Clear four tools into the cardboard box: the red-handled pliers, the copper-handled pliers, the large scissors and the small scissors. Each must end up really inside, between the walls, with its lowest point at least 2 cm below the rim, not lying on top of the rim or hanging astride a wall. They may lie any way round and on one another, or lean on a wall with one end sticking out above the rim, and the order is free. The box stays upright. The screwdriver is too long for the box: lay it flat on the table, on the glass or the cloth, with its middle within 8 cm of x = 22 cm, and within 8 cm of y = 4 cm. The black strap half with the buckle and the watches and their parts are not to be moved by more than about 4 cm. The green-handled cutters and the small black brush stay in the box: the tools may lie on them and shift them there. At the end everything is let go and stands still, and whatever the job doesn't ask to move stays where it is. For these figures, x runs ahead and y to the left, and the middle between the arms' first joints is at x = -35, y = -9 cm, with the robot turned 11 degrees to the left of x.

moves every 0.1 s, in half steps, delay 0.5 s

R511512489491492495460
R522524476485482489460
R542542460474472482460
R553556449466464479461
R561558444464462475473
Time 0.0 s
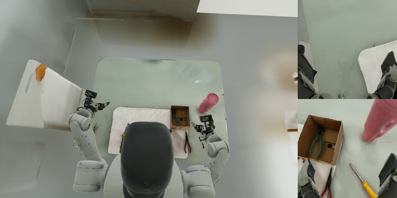C570 R591787320485558580598500518121e574776200 L420781357528556578594499467121e427779239

R561558444464462475487e626416492
R559558442462460476500e624402498
R560562436459458474500
R557564442462462476500
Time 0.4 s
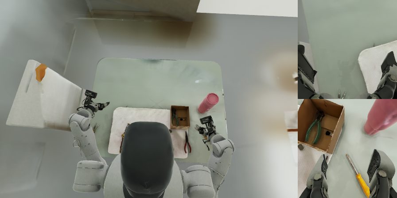C570 R596794313477572565593496537063e586770200 L420781357528556578594499467121e427779239

R553568447466464479500e571424531
R535564465477476486500e552440523
R522560476485488491500
R505534489494496497500
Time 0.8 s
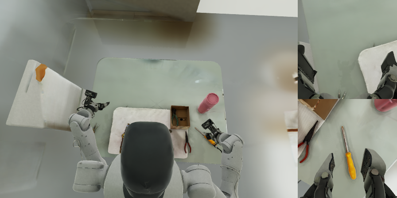C570 R605804304475587542580494560051e605758200 L420781357528556578594499467121e427779239

R500510498e506492503
Re506490501
hold
hold
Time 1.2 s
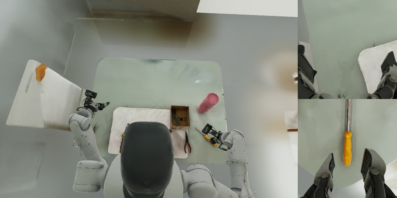C570 R614817295480596519565498576051e616747205 L420781357528556578594499467121e427779239

hold
hold
hold
R502520502500504500500
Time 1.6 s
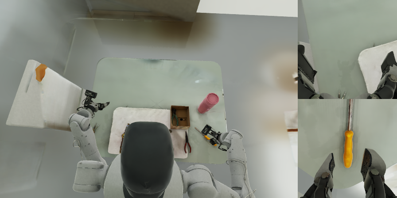C570 R614820295481597518565499576051e617747206 L420781357528556578594499467121e427779239

R502540504500508500500
R502550502500510502500e507494511
R500550502500506502500e515484515
R506538495
R502526498
R502514504e515478513
R502512502e521470514
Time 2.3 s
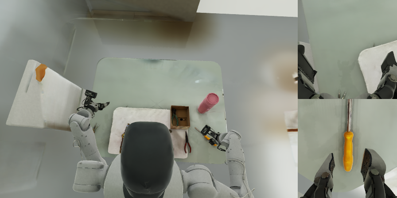C570 R614826296481596520568498573051e617747207 L420781357528556578594499467121e427779239

R506508495
R504504496
hold
hold
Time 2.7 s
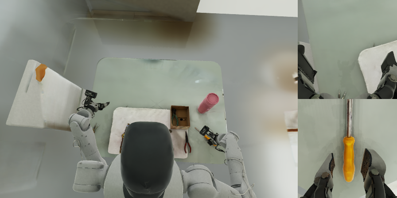C570 R614832295482597519568499573051e618746209 L420781357528556578594499467121e427779239

hold
R502500500500502500460
R502500500500502500460
R500500500500500500462
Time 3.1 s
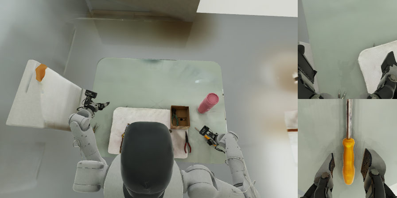C570 R614833295482597518568499573051e621743210 L420781357528556578594499467121e427779239

R500502500500500500480e509486505
R500502500500500500481e509486505
R500502498500500500481
hold
hold
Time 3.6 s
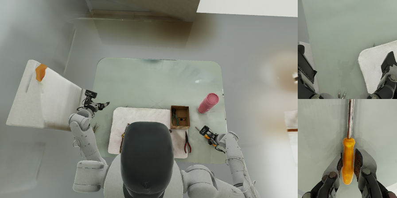C570 R614833295482597519568499573020e621742210 L420781357528556578594499467121e427779239

hold
hold
hold
hold
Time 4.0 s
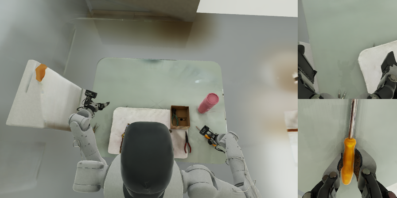C570 R614833296482597519569498573019e621741211 L420781357528556578594499467121e427779239

hold
R500474498
R500450498
R489410513
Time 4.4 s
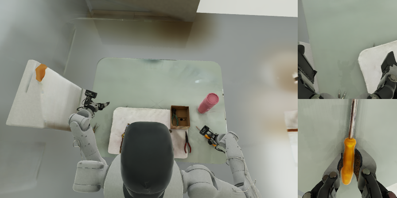C570 R614833296482596519568498573019e622741210 L420781357528556578594499467121e427779239

R480386520504498504490e511460489
R452392547511498507490e515464507
R433414559511498509490
R412434571511496511490
R407442579513498509490
R401452578511496507490
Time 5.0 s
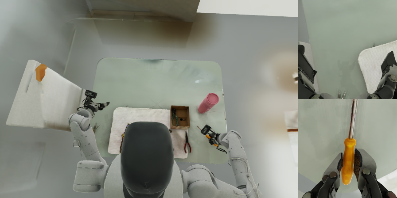C570 R613821295481596518569500572019e623737209 L420781357528556578594499467121e427779239

R399458578509494505490
R401468578506494501490
R404476573504494496490
R402490570499492494490
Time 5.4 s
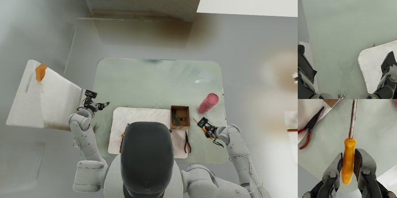C570 R599806307474593525570500571019e626729215 L420781357528556578594499467121e427779239

R394496572498494496490
R393502574497494494490
R388504573497494494490
R389510575498496496490
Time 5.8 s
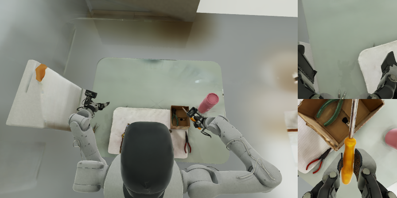C570 R579798323469590531571500571019e629708239 L420781357528556578594499467121e427779239

R389512575497496494490
R389518575495496492490
R385520575493496493490
R386530573493498493490
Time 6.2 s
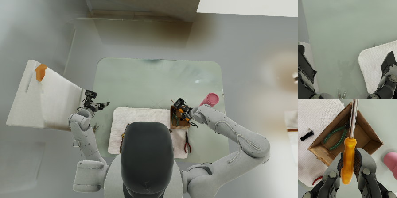C570 R560797337471591529570499572019e617695267 L420781357528556578594499467121e427779239

R388538571493496493490
R401566558493496495490
R414586550495498494490
R440600528e391580520
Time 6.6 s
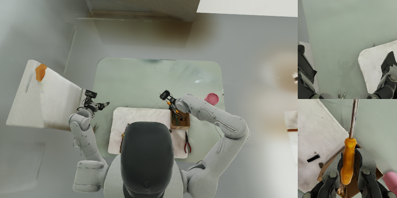C570 R540800352475594525569499572019e598697286 L420781357528556578594499467121e427779239

R455598516e408576507
R481582510
R486564503
R492538503
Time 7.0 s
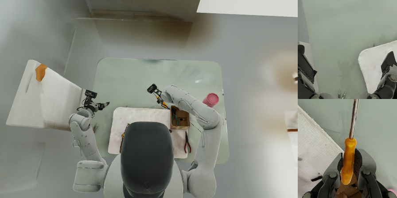C570 R520813367481596520568498573019e574710299 L420781357528556578594499467121e427779239

R499522506501496494490e433502494
R496508504e455500496
R499500508504496496490
R498500504
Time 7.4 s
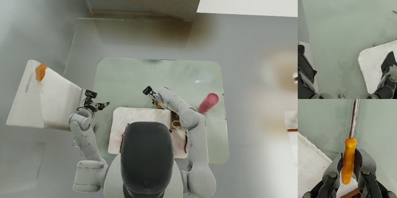C570 R515828368480596518569500573019e559721301 L420781357528556578594499467121e427779239

hold
hold
hold
hold
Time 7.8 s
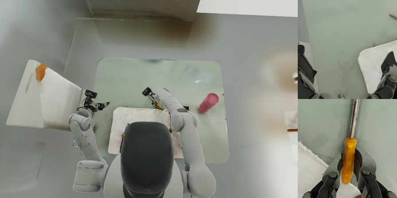C570 R514832369482597518568499573019e548722300 L420781357528556578594499467121e427779239

hold
hold
hold
hold
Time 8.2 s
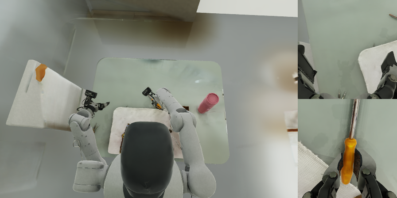C570 R514832369482597518568500573019e548722300 L420781357528556578594499467121e427779239

hold
hold
R498498502502500500532
R498498502502500500532
R496498500500500500526
R496496500500500500507
R496496500
R496498500
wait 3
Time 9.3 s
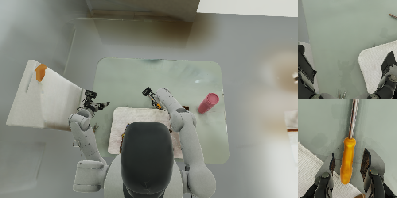C570 R515832369482597518568499573049e547722300 L420781357528556578594499467121e427779239

hold
R500478498
R500454498
R488430477502486498500
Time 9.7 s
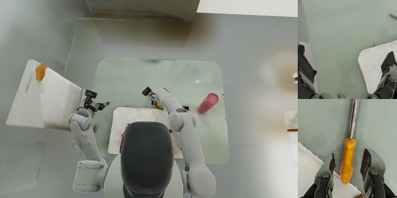C570 R514832369482597518568499573049e547720300 L420781357528556578594499467121e427779239

R477422452499470494500
R465444423497458488500
R459468411499452486500
R454486400497448486500e491452489
R455486402497448486500e501462492
R451484402495452490500
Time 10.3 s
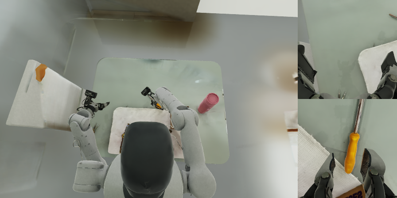C570 R511822363482597515560499580049e547709300 L420781357528556578594499467121e427779239

R455484402497450488500
R455484402497448486500e487478491
R457486402497448486500e498488496
R453494408495454492500
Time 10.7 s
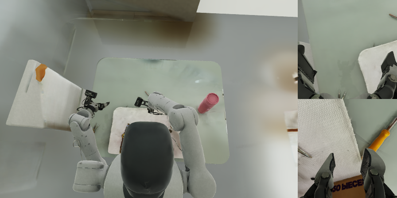C570 R504818347487599510532495594049e543697298 L420781357528556578594499467121e427779239

R459504411497456490500
R475520444499472492500e497530508
R489536471498486496500e518552520
R495528488
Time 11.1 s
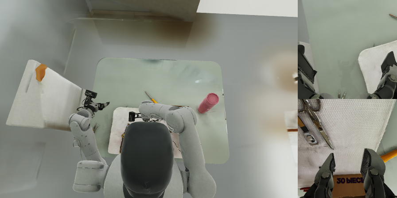C570 R495815328495600504496496600049e539692296 L420781357528556578594499467121e427779239

R498510496
hold
hold
hold
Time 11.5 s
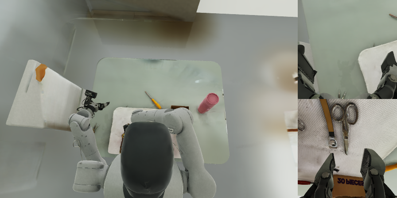C570 R488817314500600502471498596049e537693295 L420781357528556578594499467121e427779239

R500522504502500500481
R501544506502500500481
R502558502500500500487e505560512
R502558500e509564509
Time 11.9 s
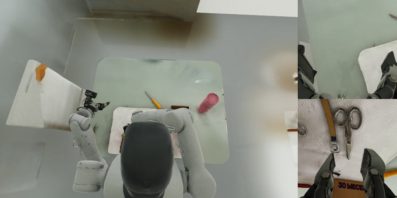C570 R488820313499600501471499596049e538698297 L420781357528556578594499467121e427779239

R500544496
R500530496
R500518500
R500510500
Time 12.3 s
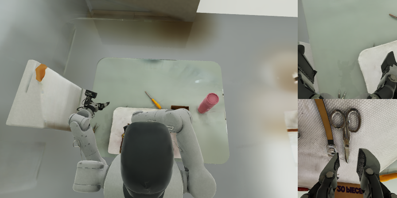C570 R488826314500600502470498595031e538702298 L420781357528556578594499467121e427779239

R500508500
R500508500
R500504500
Re506508501
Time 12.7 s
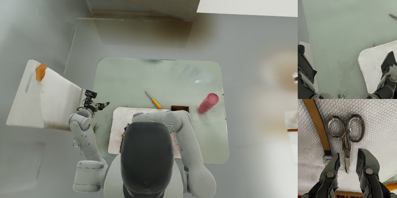C570 R488833314499600501471499596030e538710298 L420781357528556578594499467121e427779239

Re506508501
hold
hold
hold
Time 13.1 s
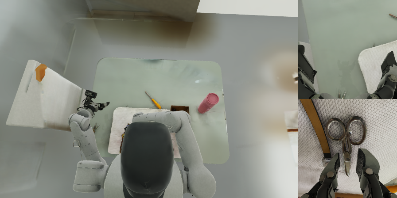C570 R488834314499600501471499596030e538711298 L420781357528556578594499467121e427779239

R500504500500500500470
R500506500500500500470
R502504502500500498482
R502504500500500498485
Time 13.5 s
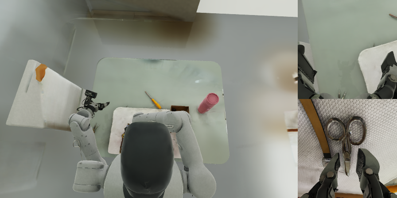C570 R488834314499600501471498596030e539711299 L420781357528556578594499467121e427779239

R504504500500500500485
R504504498500500500485
R504504498
R504504498
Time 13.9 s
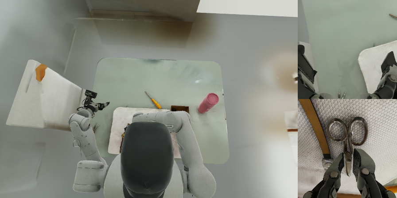C570 R487834314499600501471499596016e539712299 L420781357528556578594499467121e427779239

R504504498
R504504498
R504504498
R504504498
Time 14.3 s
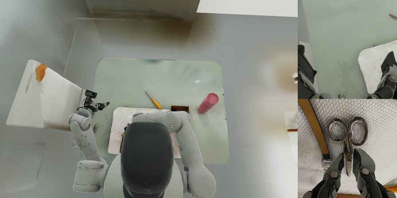C570 R487834314499600501471499596016e539710299 L420781357528556578594499467121e427779239

R504504498
R504504498
R504504498
R504480498
R504456498
R513416505502496498490
R523392510502494498490
R558404523506486497490e568422500
R591428532510480495490e584434498
R611448530509478493490
R615454529509476493490
R619460531509476491490
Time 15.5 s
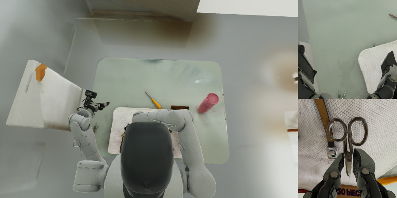C570 R490821313500600501469499595016e544702299 L420781357528556578594499467121e427779239

R620464533509476491490
R620468533509476493490e592470475
R621472531509478493490e598476471
R621478529509478493490
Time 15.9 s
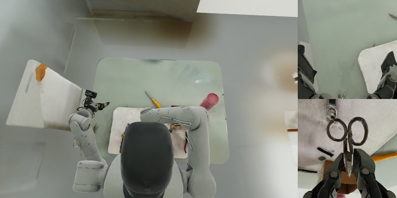C570 R509809319503600508453494588016e558689297 L420781357528556578594499467121e427779239

R621482529509476493490
R615486525509478493490
R609488524509482493490
R582492518506486495490
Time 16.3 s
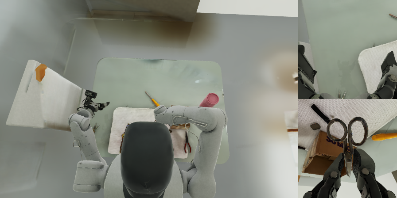C570 R530804325507599515438492578016e571681293 L420781357528556578594499467121e427779239

R560494514504490498490e544504476
R529496509e529506485
R510498503
hold
